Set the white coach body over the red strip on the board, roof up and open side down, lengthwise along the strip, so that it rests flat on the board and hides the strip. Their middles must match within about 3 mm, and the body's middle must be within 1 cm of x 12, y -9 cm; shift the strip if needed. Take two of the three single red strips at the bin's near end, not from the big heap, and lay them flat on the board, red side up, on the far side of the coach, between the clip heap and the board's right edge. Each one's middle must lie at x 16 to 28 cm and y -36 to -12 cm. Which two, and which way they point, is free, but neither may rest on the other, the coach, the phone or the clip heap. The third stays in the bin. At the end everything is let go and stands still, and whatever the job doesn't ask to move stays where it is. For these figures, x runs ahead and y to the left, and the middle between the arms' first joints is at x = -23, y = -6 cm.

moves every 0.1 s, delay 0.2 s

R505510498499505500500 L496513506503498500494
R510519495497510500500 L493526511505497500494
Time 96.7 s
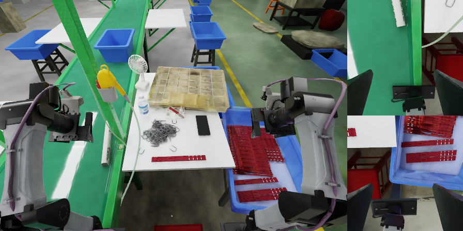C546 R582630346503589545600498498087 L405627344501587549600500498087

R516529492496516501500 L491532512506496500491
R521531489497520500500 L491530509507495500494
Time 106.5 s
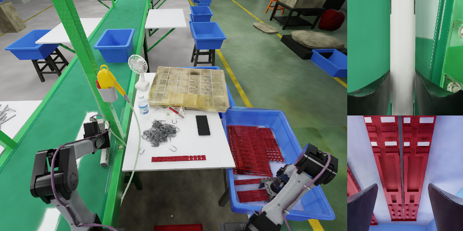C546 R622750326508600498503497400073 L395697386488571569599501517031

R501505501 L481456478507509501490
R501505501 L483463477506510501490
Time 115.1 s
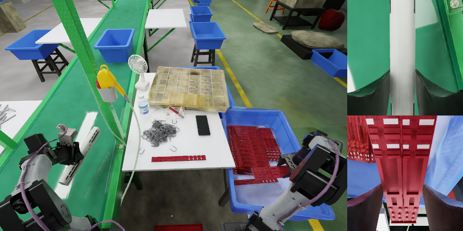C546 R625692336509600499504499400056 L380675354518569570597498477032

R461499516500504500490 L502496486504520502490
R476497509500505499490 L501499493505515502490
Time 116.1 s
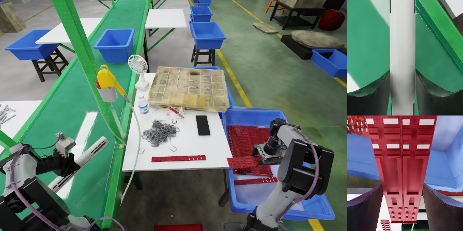C546 R598693351507600498506498400056 L383672342542569559582499443032

R479498514501505499490 L506504496504513501490
R476499518501505499490 L510504494502514499490
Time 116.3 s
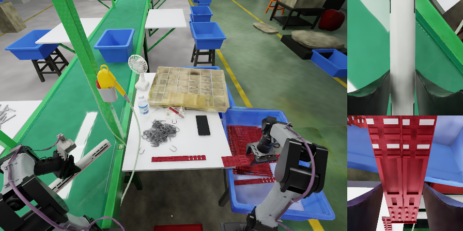C546 R592693353507600498506497400056 L385672339547569555577498436032

R467499523501504499490 L513505491501516498490
R478501517500505499490 L508505496502512499490
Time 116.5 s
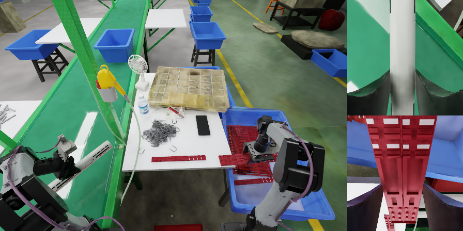C546 R588692355507600498505498400056 L386672338550569553573499432032

R479502516500505499490 L511505497502513500490
R476502519500505499490 L517505496501514499490
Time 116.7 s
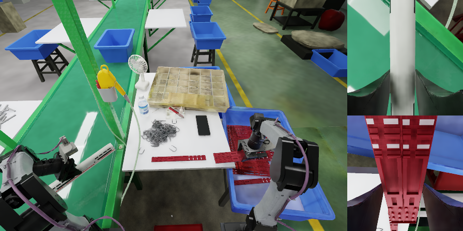C546 R582692358508600499506498400056 L388672336554568549568499426032

R468502523500504499490 L522506494500516498490
R477502517500504499490 L516507497500513499490
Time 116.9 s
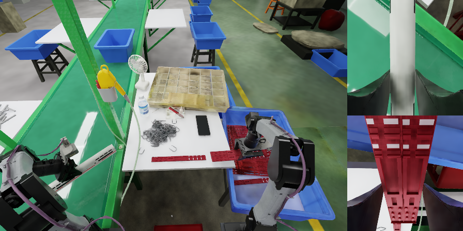C546 R578692360508600498505498400056 L389672336556568547563500423032

R478502517500505499490 L519507497499513499490
R476501519500505499490 L524508496498514498490
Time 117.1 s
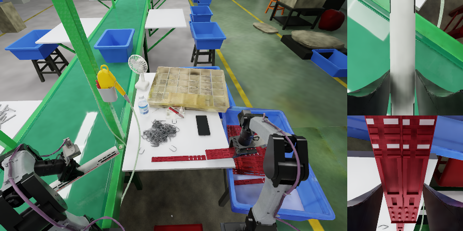C546 R572692364508600498506498400056 L393671335560568543557501418032

R468502524501504499490 L531508495497516498490
R477503517500504499490 L522508495498512498490
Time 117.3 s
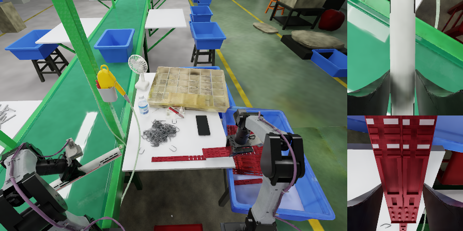C546 R568692366508600498504497400056 L395671335562568539552502414032

R478503516500505499490 L527509495497512498490
R475502519500505499490 L534509494496513498490
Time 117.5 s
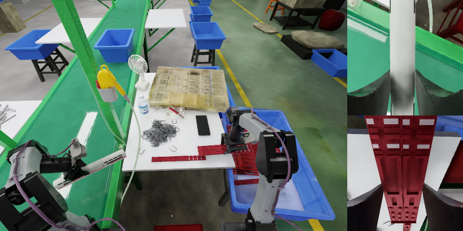C546 R562692369508600498505498400056 L399671336565568534544503410032

R468503523500504499490 L543509493496516498490
R477503517500503499490 L531509491496510498490
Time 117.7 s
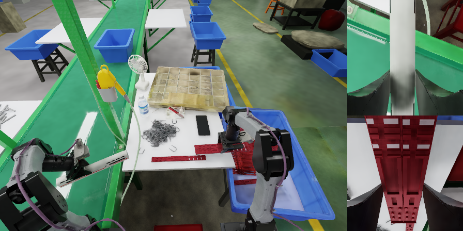C546 R558692372508600497503497400056 L403671336567568530538504408032

R480505516500504499490 L532509492496508498490
R480504516500504499490 L538509494496508498490
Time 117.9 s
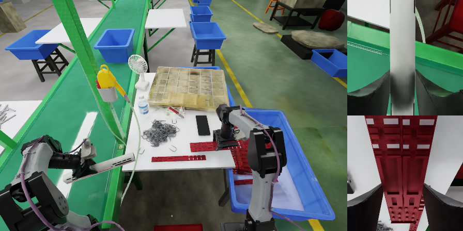C546 R552692375508600498504497400056 L409671337570568524529504404032

R474505520501504500490 L547509494494509497490
R480506514 L535508493493505497490
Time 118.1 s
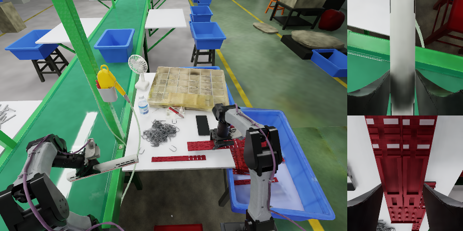C546 R548692378508600497503497400056 L415672337570568520522506403032

R488508510500503499490 L535508493493502496490
R494509507499503499490 L539508495493502497490
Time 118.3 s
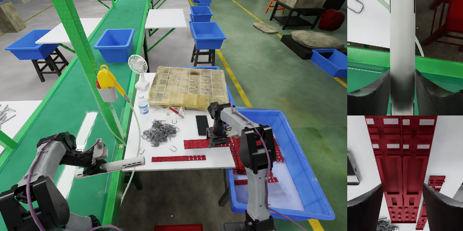C546 R544693380508600498503498400056 L420671338571569516516506402032

R493510507 L547508494493503496490
R494509505 L535508492491500496490
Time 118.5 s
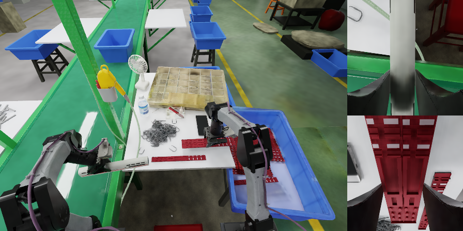C546 R542693381508600498502498400056 L425672339571569514513507401032

R496511504 L534510490490499496490
R498512503 L538511493492499498490
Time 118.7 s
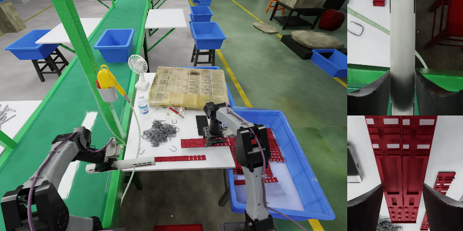C546 R541695382508600498502497400056 L432671340572569512509508401032

R499514503 L545511492492500498490
R500513502 L531511488491498498490
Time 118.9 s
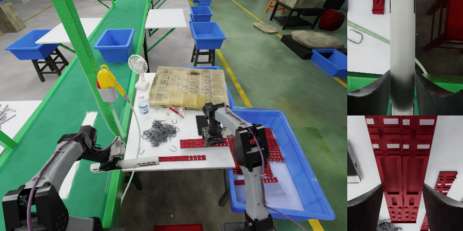C546 R540695382508600497502497400056 L437672341572568511507508401032

R500516501 L529514488490496500490
R501520499 L533516491492496501490
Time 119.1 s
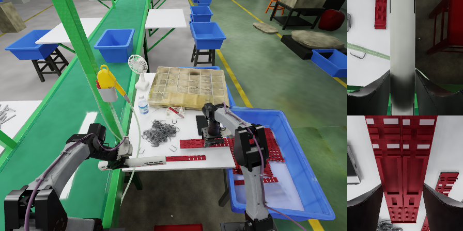C546 R540696382508600497501497400056 L445671342573567510505510401032

R500523498 L540516491493496501490
R501521495497501499490 L525516488491495502490
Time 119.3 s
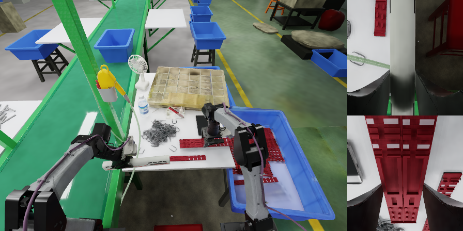C546 R539697383508600499501499400056 L450672343574567511504511401032

R502517495497501499490 L524518489491494502490
R502513495 L528519493494494503490
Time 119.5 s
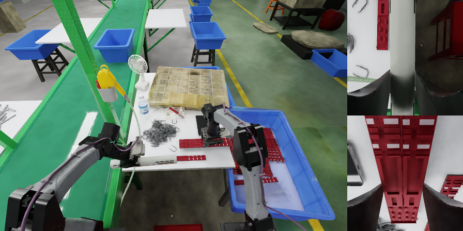C546 R539698384508600499501499400056 L457672343574566511503512401032

R502512496 L536520493495495503490
R502512496 L523522491492494504490
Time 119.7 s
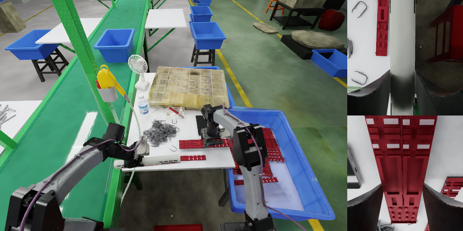C546 R539699383508600498501498400056 L462672344574566512504513401032

R502512496498501499519 L521528494492494505490
R502510496498501499519 L525533499493495505490
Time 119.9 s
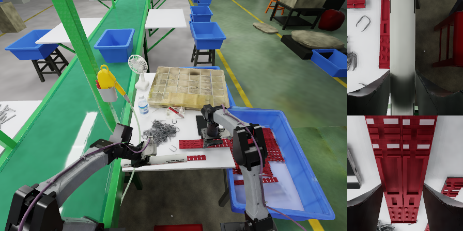C546 R539700383508600498501498400056 L469671344575565513504516401032

R502507498499501499516 L530535499494497505490
R501504499 L529538502495498505490
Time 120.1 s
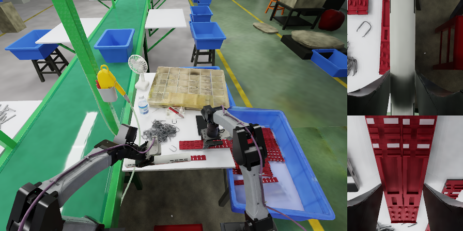C546 R539701383508600498501497400065 L474672345575565515505517402032

R501502500 L529538506497498505490
L524535507497498504490
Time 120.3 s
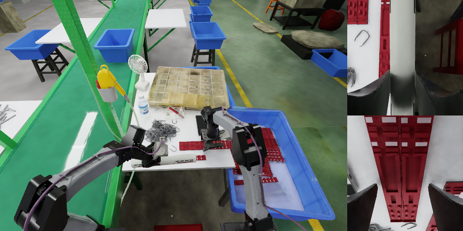C546 R539702382508600497500497400074 L480675346574565514504517402032

R501494501 L524533509499499503490
R501487501 L527530514501501502490
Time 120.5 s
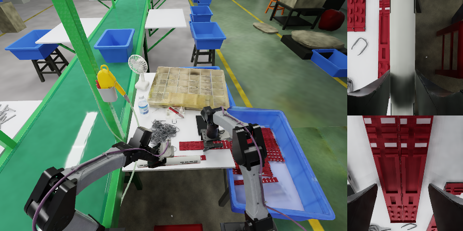C546 R539702382509600497500497400074 L486682347574567513502517401032

R500485503 L522524511
R501475504 L511519505499500503490
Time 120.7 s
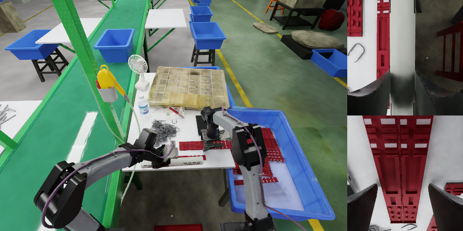C546 R540702382509600496500496400074 L489684349574566513501518402032

R503467505503500501500 L503511502
R514462502504500501500 L502507502
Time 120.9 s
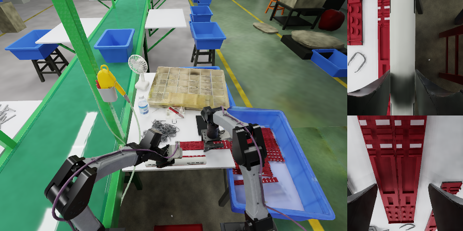C546 R540701381509599494500494400074 L493687350574567512500518402032

R525458500505500501500 L502508501
R530454498506499502500 L502508501
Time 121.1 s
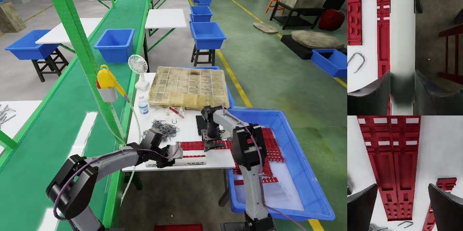C546 R540700380510599492500492400074 L493688350573567512500518402032

R538455495506499502500 L502508501
R539462490505498501500 L501508500
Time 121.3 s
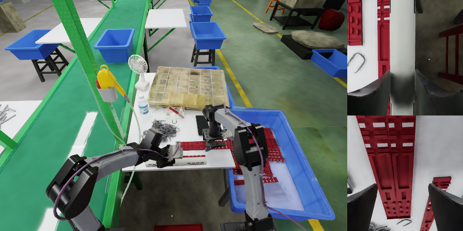C546 R543697379510599492499492400074 L493688350573567513500519402032

R536469487503497501500 L500506500
R530473488503497500500 L500503500
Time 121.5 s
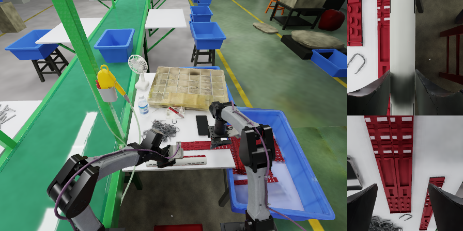C546 R549691379509599495498495400074 L493688351573567513500519402032

R525475490503497500500
R521476491503497500500
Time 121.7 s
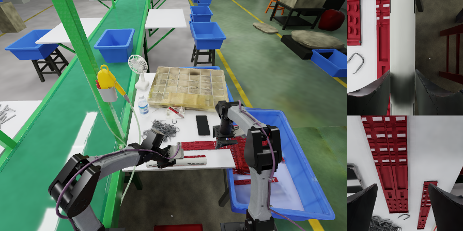C546 R555689377509599495498495400074 L493689351572568513500519402032

R519477492503497500500
R517478493503498500500
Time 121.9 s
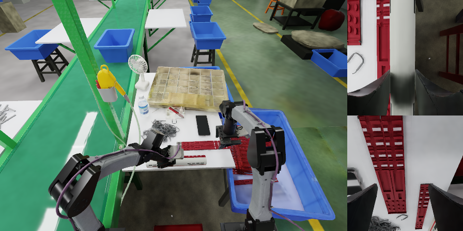C546 R558688376509599495498495400074 L493689351572568513500518402032

R514479494503498500500
R513480495503498500500
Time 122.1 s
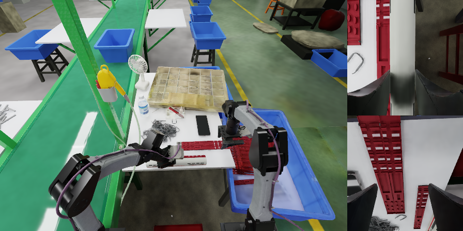C546 R561687375509599495499495400074 L493689351572568513500518402032

R512480495503498500500
R513480494503498500500
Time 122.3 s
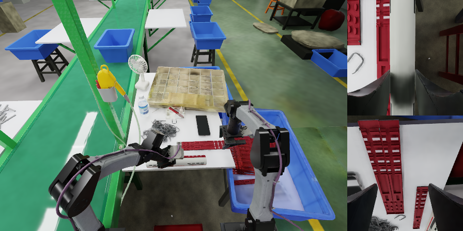C546 R562686375509599494499494400074 L494689351572568513500518402032

R512480494504499500500
R509480495504499500500
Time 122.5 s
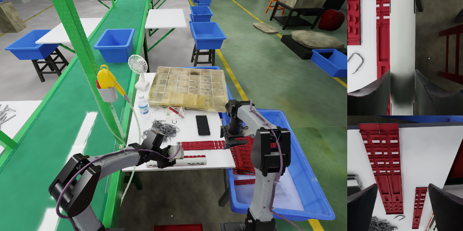C546 R563686375509599494499494400074 L494689351572568513500518402032

R507481497504499500500
R505483498504499500500
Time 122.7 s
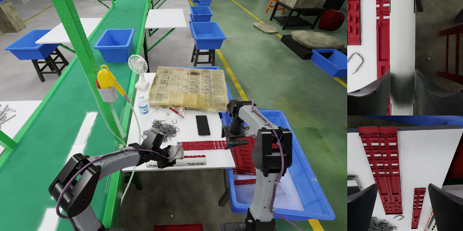C546 R565685374509599494499494400074 L494689351572568513500518402032

R505483498503499500500
R505483498503499500500
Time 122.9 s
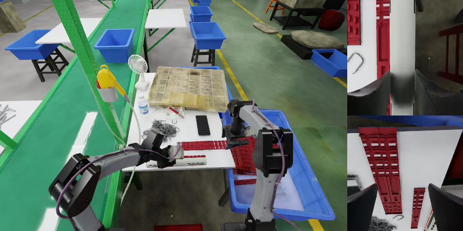C546 R565685374509599494500494400074 L494689351572568513500518402032

R505483498504499500500
R504485501504499500500
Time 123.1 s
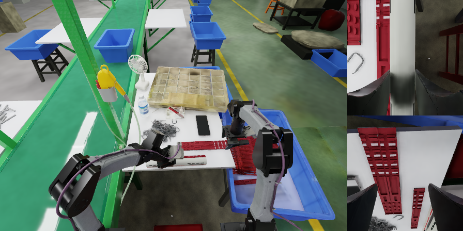C546 R565685373509599494500494400074 L494689351572568513500518402032

R502489500
R501497500
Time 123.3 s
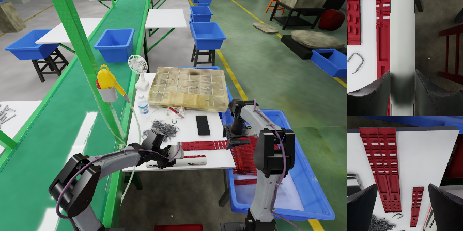C546 R566683373509600496500496400074 L494689351572568513500518402032

hold
hold
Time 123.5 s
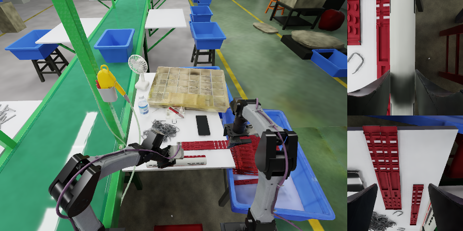C546 R566681373509600497501497400074 L494689351572568513500518402032

hold
L500500507
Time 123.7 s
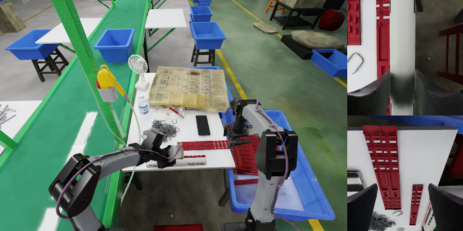C546 R566681373509600497501497400074 L494689351572568513500518402032

L501500513501500499490
L501498513
L501496513
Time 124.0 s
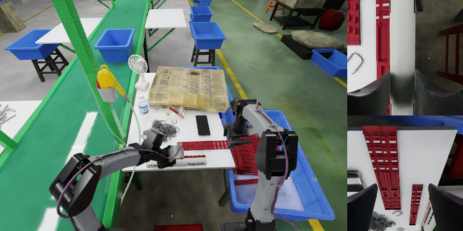C546 R566681373509600497501497400074 L494690351572568513500518402032

L501495516
L500496517
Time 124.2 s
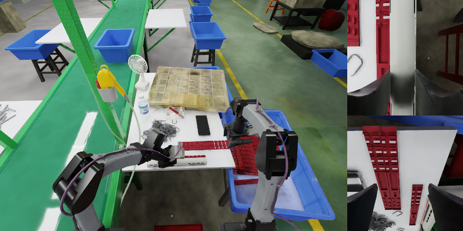C546 R566681373509600497501497400074 L494691352572568512500517401032

L499497514
L498498512
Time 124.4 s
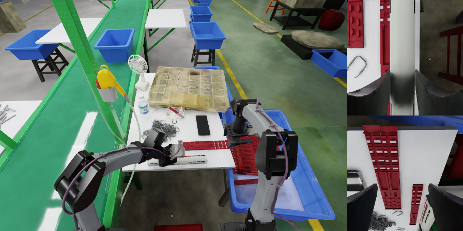C546 R566681373509600498501497400074 L495691354572568512500518402032

L498499511
L497501512
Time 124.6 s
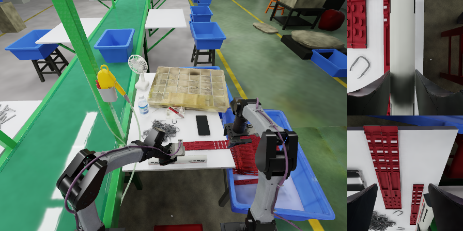C546 R566680373509600498501498400074 L495691355572568513500518402032

L497500511
L498498509
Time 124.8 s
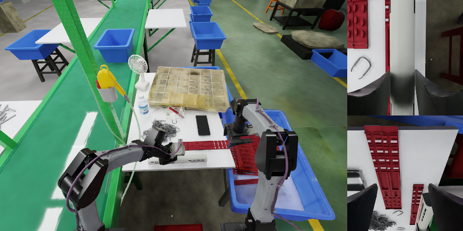C546 R566680373509600498501498400074 L495692356572568512500518402032

L498496508
L499495507
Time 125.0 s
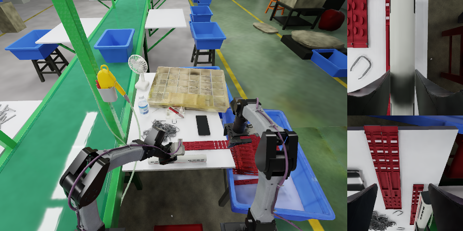C546 R566680373509600498501498400074 L495693357572568512500517401032

L499495507
L498495507
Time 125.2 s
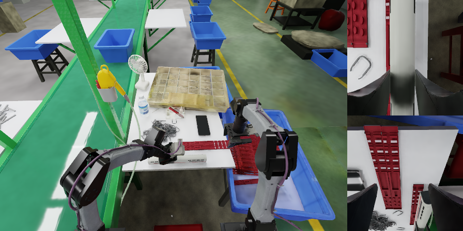C546 R566680373509600498501498400074 L495693357572568512500517401032

L498495507
L499496506
L500497503
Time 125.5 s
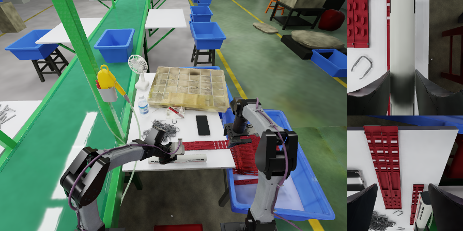C546 R566681373509600498501498400074 L495693358572568512500518402032

hold
hold
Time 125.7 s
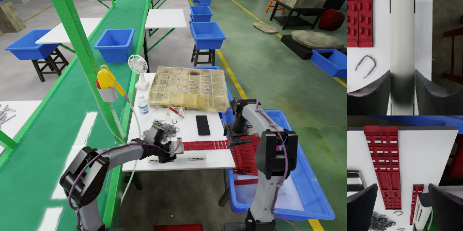C546 R566681373509600497501497400074 L495692359573567513500519402032

hold
L499504500
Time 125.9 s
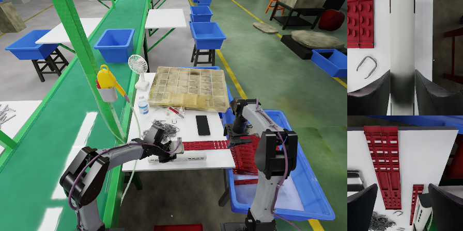C546 R566681373509600497501497400074 L495692359573567513500519402032

L500507500
L500510500
L499511499
L500510498
